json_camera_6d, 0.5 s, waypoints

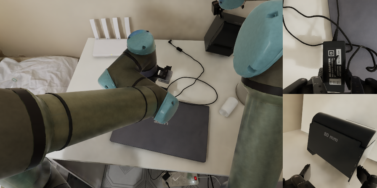R 394 -364 866, 41 23 88, -88 36 31, 88. L 39 -21 814, 14 39 91, -35 88 -33, 43. Camera 740, -6 -57 -82
{"right": {"position": [0.394, -0.364, 0.866], "rotation": [0.243, 0.903, -0.354, -0.879, 0.359, 0.313], "gripper": 0.088}, "left": {"position": [0.039, -0.021, 0.814], "rotation": [0.928, 0.270, -0.256, -0.346, 0.879, -0.327], "gripper": 0.043}}

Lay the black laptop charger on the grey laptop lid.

{"right": {"position": [0.394, -0.364, 0.866], "rotation": [0.242, 0.903, -0.353, -0.879, 0.359, 0.314], "gripper": 0.088}, "left": {"position": [-0.001, 0.066, 0.781], "rotation": [0.928, 0.269, -0.257, -0.345, 0.880, -0.326], "gripper": 0.004}}
